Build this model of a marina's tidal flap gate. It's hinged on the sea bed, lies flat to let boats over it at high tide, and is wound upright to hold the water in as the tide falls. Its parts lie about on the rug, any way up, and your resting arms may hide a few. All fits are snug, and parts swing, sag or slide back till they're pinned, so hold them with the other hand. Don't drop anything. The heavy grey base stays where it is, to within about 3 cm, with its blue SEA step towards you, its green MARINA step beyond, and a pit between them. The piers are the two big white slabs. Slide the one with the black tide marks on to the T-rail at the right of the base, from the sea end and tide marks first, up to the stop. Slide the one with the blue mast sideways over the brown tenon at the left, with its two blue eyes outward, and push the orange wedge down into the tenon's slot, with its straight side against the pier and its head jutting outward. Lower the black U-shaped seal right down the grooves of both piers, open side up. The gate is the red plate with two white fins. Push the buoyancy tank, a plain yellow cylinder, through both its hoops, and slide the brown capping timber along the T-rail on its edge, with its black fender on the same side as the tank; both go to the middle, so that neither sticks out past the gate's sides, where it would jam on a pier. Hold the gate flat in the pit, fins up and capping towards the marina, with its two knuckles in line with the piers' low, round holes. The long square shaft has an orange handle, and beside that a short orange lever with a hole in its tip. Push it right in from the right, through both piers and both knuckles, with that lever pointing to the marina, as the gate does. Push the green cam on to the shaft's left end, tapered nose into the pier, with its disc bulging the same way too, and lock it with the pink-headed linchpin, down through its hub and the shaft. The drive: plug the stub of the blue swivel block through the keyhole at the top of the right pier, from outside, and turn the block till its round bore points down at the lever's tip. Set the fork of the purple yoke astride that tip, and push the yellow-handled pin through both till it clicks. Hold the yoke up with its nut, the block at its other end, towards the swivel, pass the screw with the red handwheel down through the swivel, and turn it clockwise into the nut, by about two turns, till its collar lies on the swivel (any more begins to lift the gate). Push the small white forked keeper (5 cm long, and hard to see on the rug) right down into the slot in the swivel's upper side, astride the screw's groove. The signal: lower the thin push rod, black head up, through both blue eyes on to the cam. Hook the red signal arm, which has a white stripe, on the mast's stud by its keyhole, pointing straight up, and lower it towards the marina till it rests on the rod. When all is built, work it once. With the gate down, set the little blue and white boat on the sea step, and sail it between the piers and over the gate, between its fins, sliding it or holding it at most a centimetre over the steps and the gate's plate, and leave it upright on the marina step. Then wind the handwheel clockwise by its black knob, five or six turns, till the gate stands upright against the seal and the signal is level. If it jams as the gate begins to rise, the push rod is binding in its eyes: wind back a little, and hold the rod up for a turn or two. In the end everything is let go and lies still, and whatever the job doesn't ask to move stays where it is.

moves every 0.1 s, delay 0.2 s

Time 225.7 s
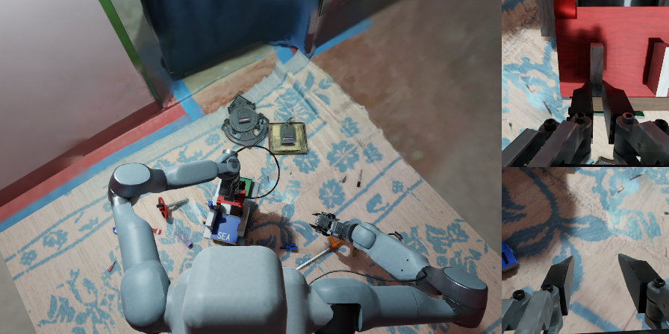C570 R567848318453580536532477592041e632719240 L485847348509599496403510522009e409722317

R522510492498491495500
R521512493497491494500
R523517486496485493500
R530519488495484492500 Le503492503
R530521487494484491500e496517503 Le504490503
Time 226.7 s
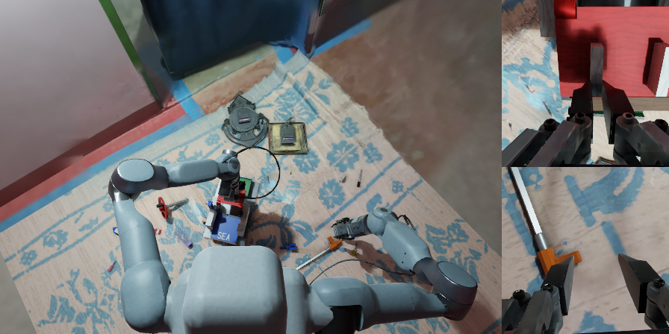C570 R593864305467594500473491596041e630727244 L485847349509600497403509523009e412718319

R513510493497493495500 Le503493502
R512509494498493496500 Le504492503
R509508494498494497500
R508507494498495497500
R505505495498496498500
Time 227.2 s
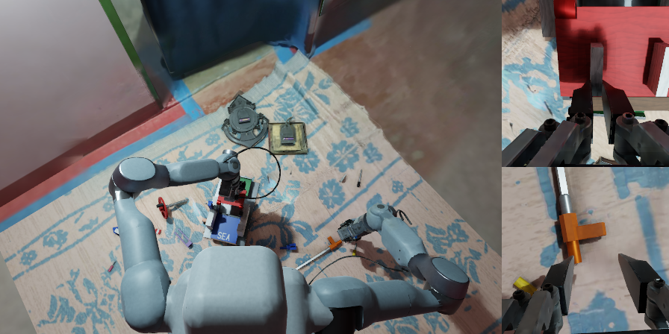C570 R601869302476597491459498591041e629731247 L485847349509600497403509523009e413716320

R503504496499497499500
R504504497499497499500
R504505497499497499500
R504505497499497498500 Le503494502
R504504496499497498500 Le503494502
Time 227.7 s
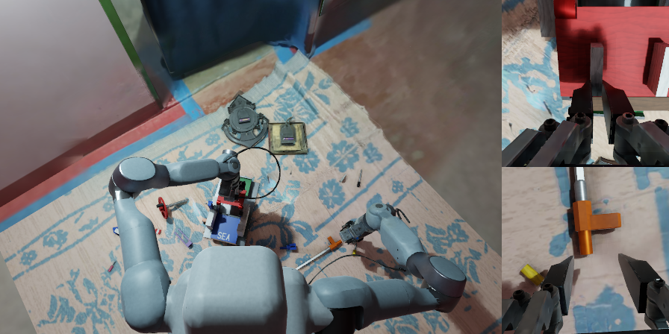C570 R604872300480597488452501588041e628733248 L485847348509600497403510522009e413716320

R501502497
R500501498
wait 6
L500500500500501499492
L500500499
L500503499
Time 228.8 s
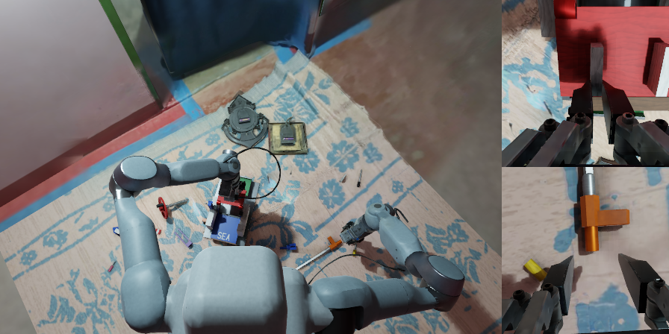C570 R604872300482597487451502587041e628733248 L485847349510599497403510523009e414715320

L500506499
L500508499
L498507500
L498505501
L497503502
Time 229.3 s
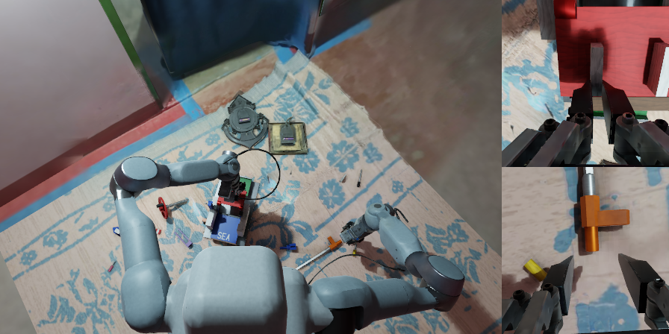C570 R604872300482597487451503587041e628733249 L485849348510599496403510524009e414716320

L498503501
L499504501500500502491
L499505500501500504492
L500505500501500505492
L500506499501500504492
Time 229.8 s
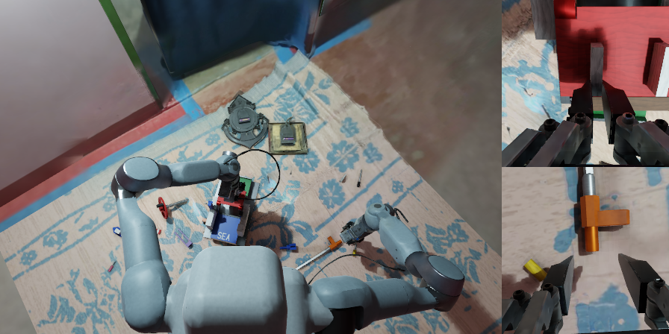C570 R604872300482597487451503587041e628733249 L485850349507600497403508524009e416717321

L501507500501500504492
L500508500501500504492
L501506501
L498505499500499502492
L498506498
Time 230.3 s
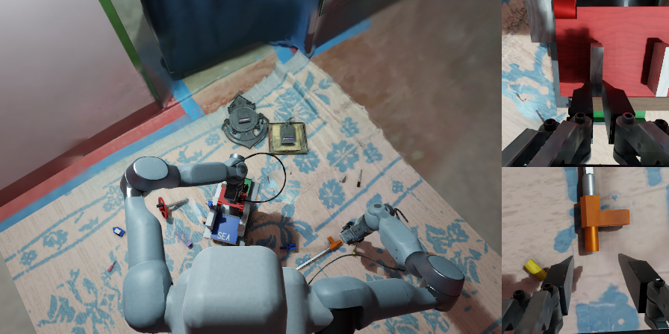C570 R604872300482597487451503587041e628733249 L486853348501600499403502524009e420719322

L499507496
L498507496
L498507496e496511497
L499505498e495511496
L499505497
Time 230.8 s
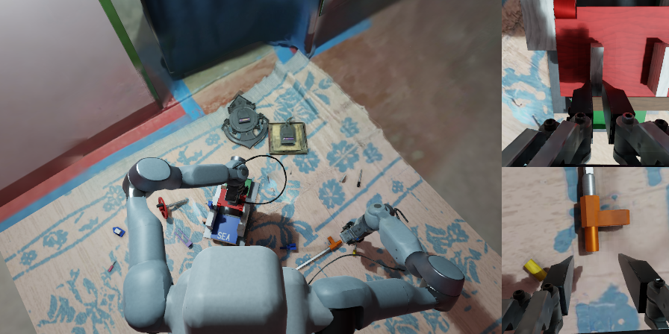C570 R604872300482597487451503587041e628733249 L485856346500600499403500524009e421721321

L499506499
L498508499
L499508499
L499508498
L499506499e498510497
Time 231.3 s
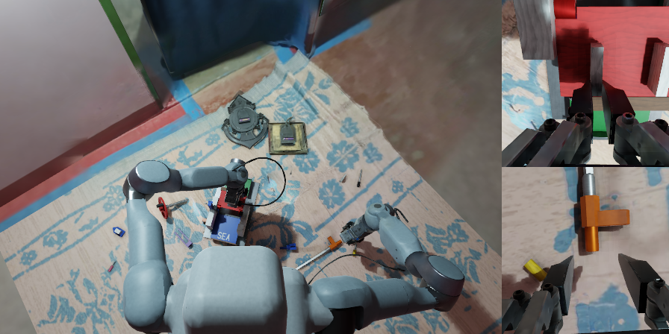C570 R604872300482597487451503587041e628733249 L485859346500600498403500523009e420724320

L499506499e498511496
L500507500
L499507500
L500508501
L500508501
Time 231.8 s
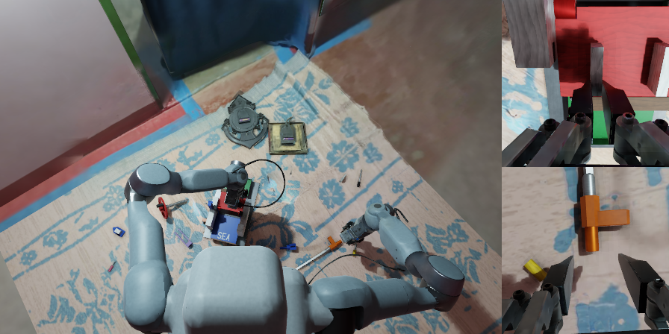C570 R604872300482597487451503587041e628733249 L484862345500600499403500523009e420728319

L499508500
L499508499
L499509499e500512496
L499509500e500512496
L499506500
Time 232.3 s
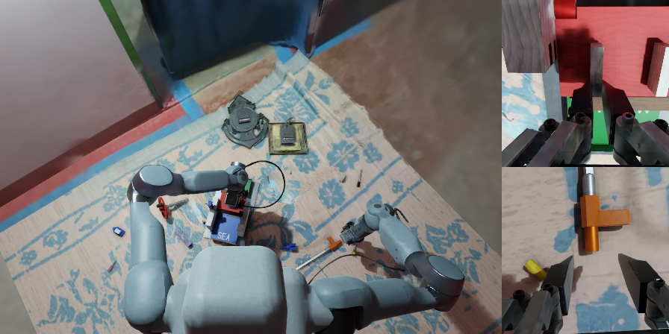C570 R604872300482597487451503587041e628733249 L485866345500600499403500524009e421731319

L500505501
L501507501
L500508500
L499508500
L499508500
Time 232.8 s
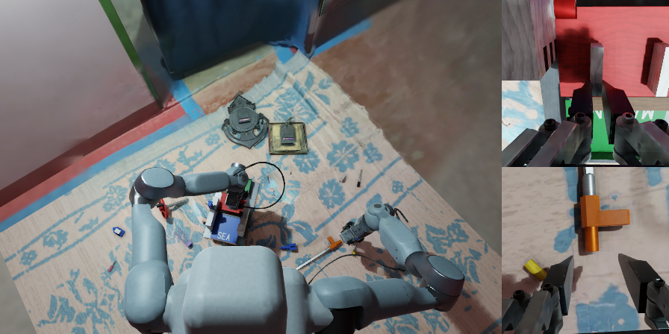C570 R604872300482597487451503587041e628733249 L485869345500600499403500523009e422734318

L499509499
L499508499e501510496
L499507500e500510496
L500506500
L500505501
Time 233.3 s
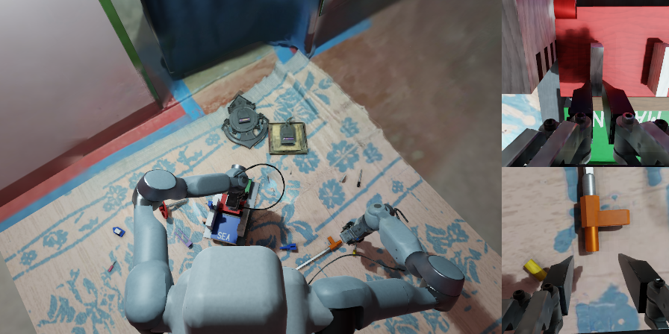C570 R604872300482597487451503587041e628733249 L485872345500600499403500524009e423737317

L500504500
L499503500
hold
hold
hold
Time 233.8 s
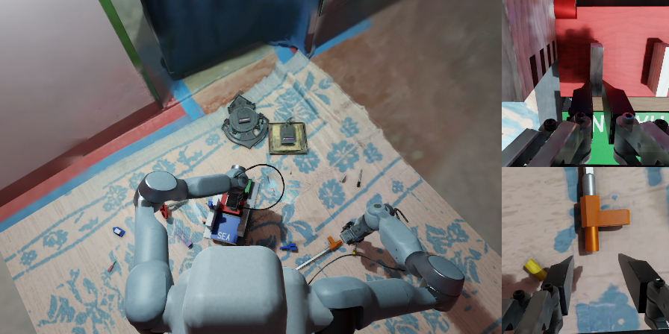C570 R604872300482597487451503587041e627734249 L485874345500600499403500523009e423738316

R499506499500500500488
R498512497501500500488
R496517495501500501491
R497519493
R498515495501500500500
R499512496
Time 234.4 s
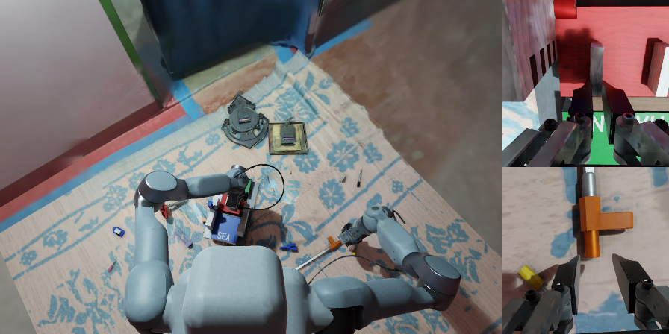C570 R603879298481597488450501587030e626737249 L485874345500600498403500523009e423738316

R500511497
R499509498
R499507498
R500507499
R499507499
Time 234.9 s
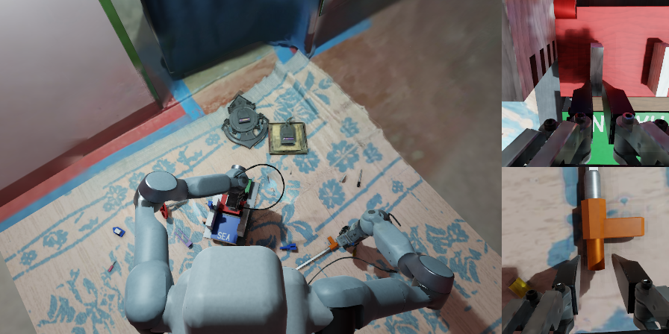C570 R602883297481598489450501587030e625740249 L485874345500600498403500523009e423738316

R499505499
R500505499
R499506499
R499504499
hold
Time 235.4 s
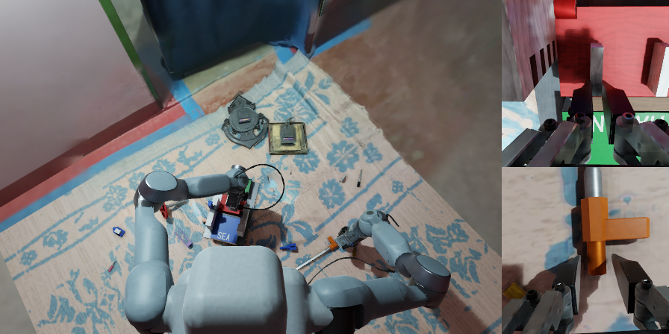C570 R602886297481598489450501587030e624742250 L485874345500600498403500523009e423738316

R501500499500500500471
R501500499500500500471
R501500499500500500482
R501500500500500500485
R501500500500500500485
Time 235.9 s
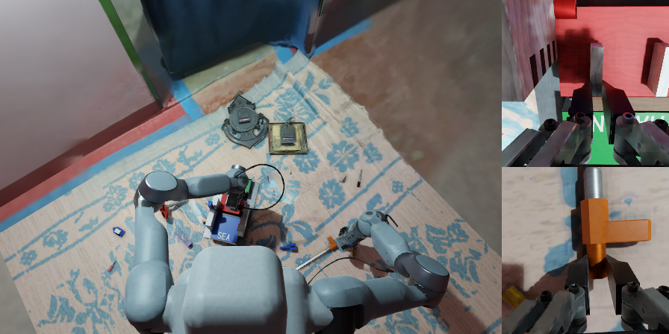C570 R602887297481598489450500587016e624742250 L485874345500600498403500523009e423738316

R500500500500500500485
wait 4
R500495500
R500490500
R496480503501503500490
R490473508502506501490
R479470516504510502490
R472471520505514502490
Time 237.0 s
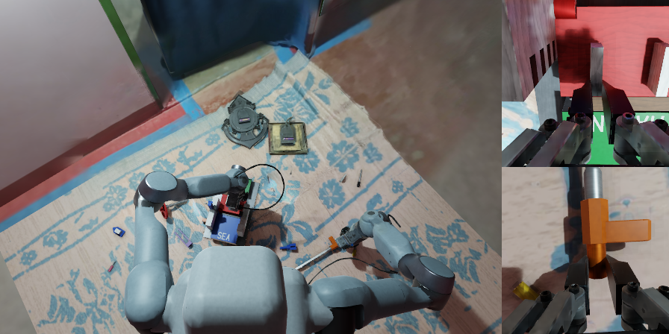C570 R600878298481598491456499590016e626737248 L485874345500600498403500523009e423738316

R466478519504515503490
R465484518503516503490
R476491512502510502490
R476495511501511502490
R471498514500517501490
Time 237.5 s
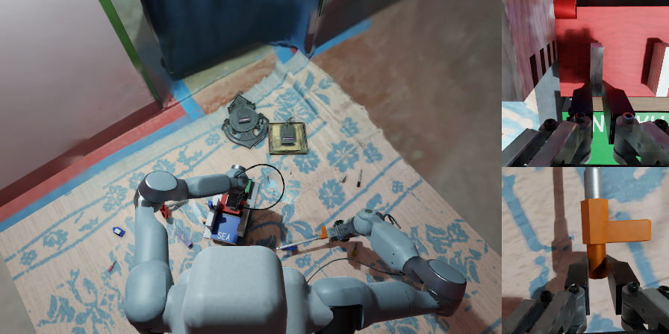C570 R587871306477597502481494598016e627735246 L485874345500600498403500523009e423738316

R462502513500518502490
R461505510499518503490
R467511506498516503490
R473513506498512502490e487525498
R480512504498509501490e488523498
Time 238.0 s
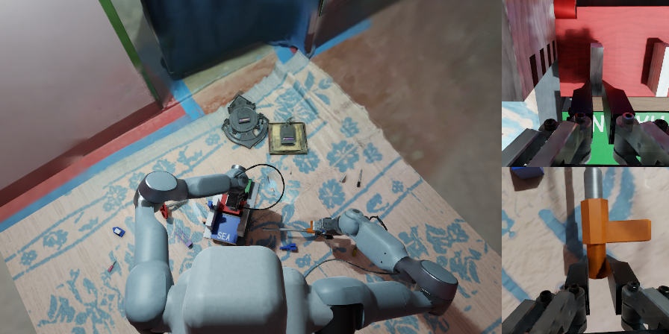C570 R572873310476597506510496599016e625741246 L485874345500600498403500523009e423738316

R487508503499507501490
R490505503499505500490
R490504503499504500490
R488503504500503501490
R491503505
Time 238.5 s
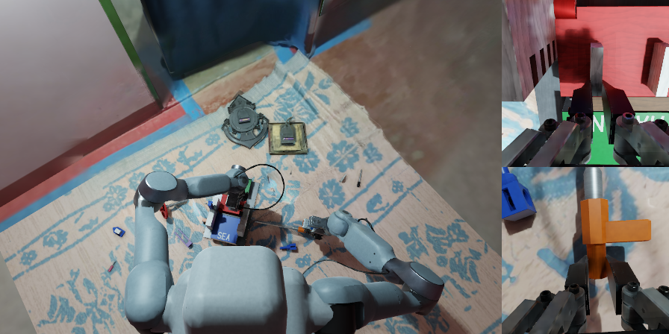C570 R564878309476597506521499598016e620749245 L485874345500600498403500523009e423738316

R494502504499502500490
R494502503499503500490
R493501504
R492500504
R495499504
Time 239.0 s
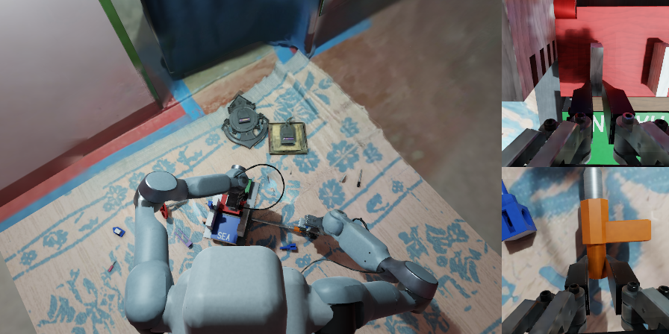C570 R561880310476597506524500597016e618752246 L485874345500600498403500523009e423738316

R498498504
R499498503
R499499503
R499499503
R499499503
R499499502
R499499502
R500499502
R500499502
R499499502
R499499502
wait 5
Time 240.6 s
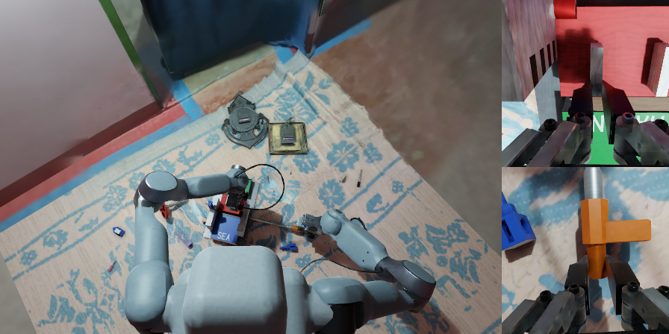C570 R559880311477597506525500597016e617753247 L485874345500600499403500523009e423738316

hold
R499499501
R497499501500500499490
R496499501
R494499501
R495500500
R495500499
R494500499
R494500499
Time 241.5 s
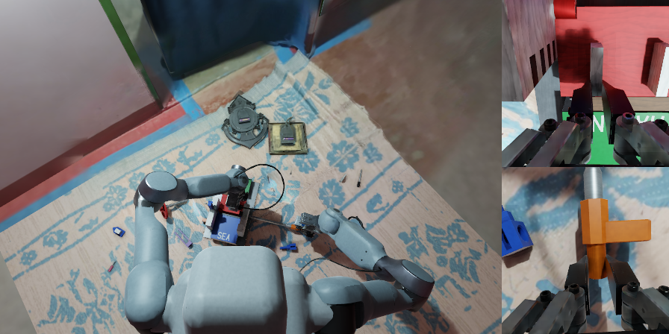C570 R557879312477597506525500597016e617754247 L485874345500600499403500523009e423738316

R493500500
R493500500
R492500501
R491500501
R491500501
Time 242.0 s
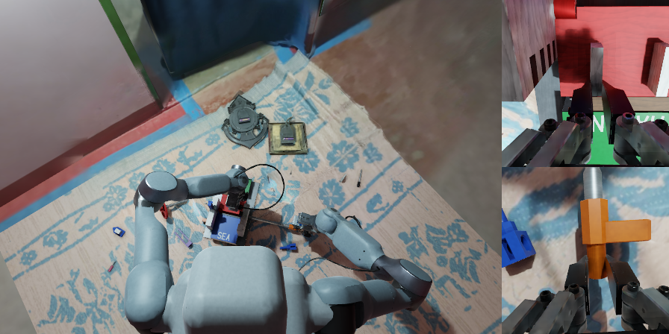C570 R555879313477597506525500597016e616755248 L485874345500600499403500523009e423738316

R492500501
R493500501
R494500500
R495500500
R495500500
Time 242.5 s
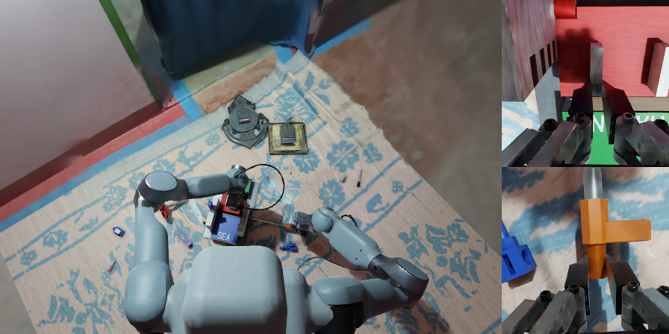C570 R551879314477597506525500597016e614757249 L485874345500600499403500523009e423738316

R495500500
R494500500
R492500501
R491500501
R491500501
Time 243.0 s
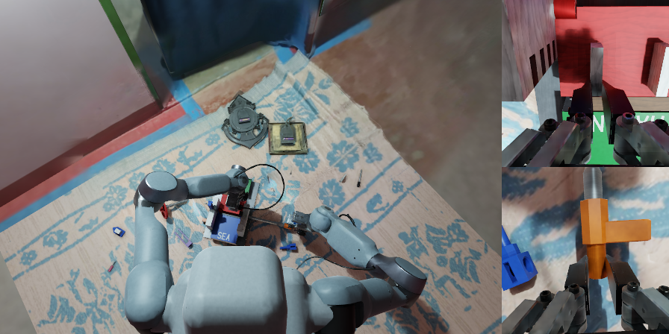C570 R549880314477597506525500597016e613758250 L485874345500600499403500523009e423738316

R492500501
R491500501
R492500501
R492500501
R492500501
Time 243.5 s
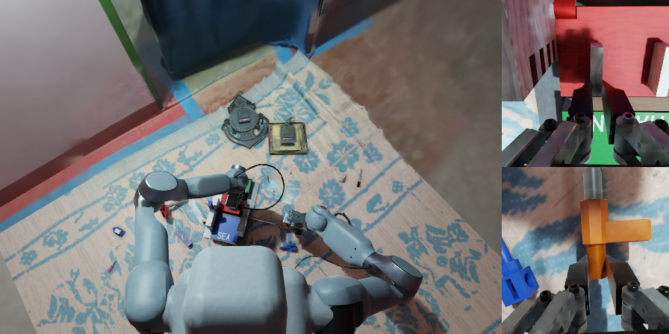C570 R545879315477597506525500597016e612759251 L485874345500600499403500523009e423738316

R492500501
R495500500
R495500500
R494500501
R492500501
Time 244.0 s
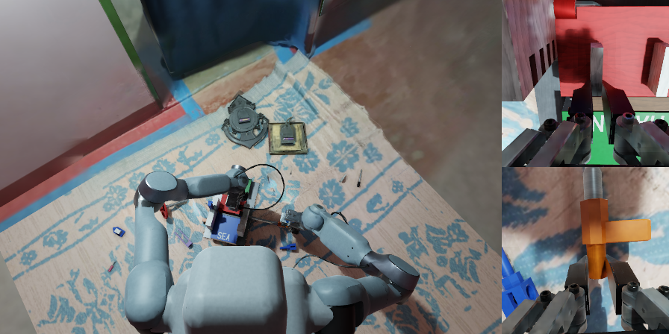C570 R542879316477597506525500597016e610761252 L485874345500600499403500523009e423738316

R492500501e494506498
R493501501e494507498
R492501500
R493501500
R493500501
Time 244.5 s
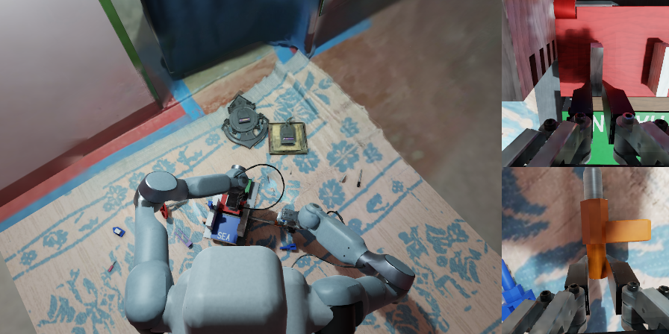C570 R538879317477597506525500597016e608763252 L485874345500600499403500523009e423738316

R493500501
R493500501
R495500500
hold
hold
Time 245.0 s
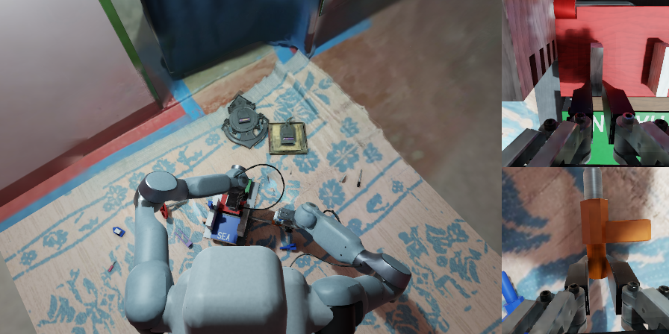C570 R535879317477597506525500597016e606765253 L485874345500600499403500523009e423738316

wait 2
R497501500500500500506
R494501501
R492500502
R493500502
R493501502
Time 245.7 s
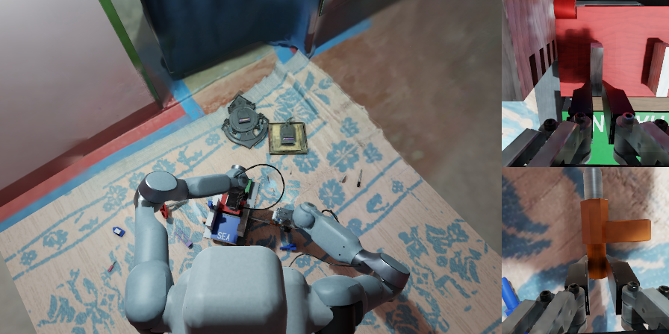C570 R533879318477597506525500597016e605766253 L485874345500600499403500523009e423738316

R494501501
R494500501
R494500501
R493500502
R493501502
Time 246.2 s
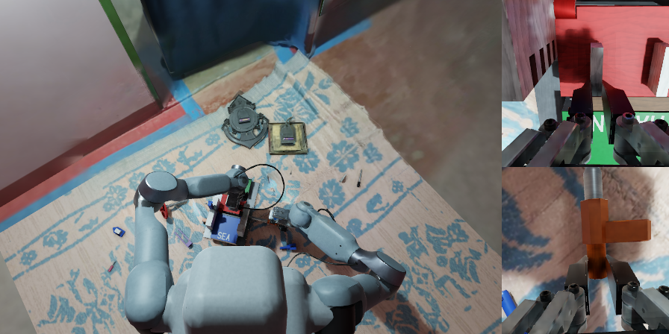C570 R530879319477597506525500597016e603767254 L485874345500600499403500523009e423738316

R493501501e492507498
R494501501e492507497
R494500500
R496500500
R496500500
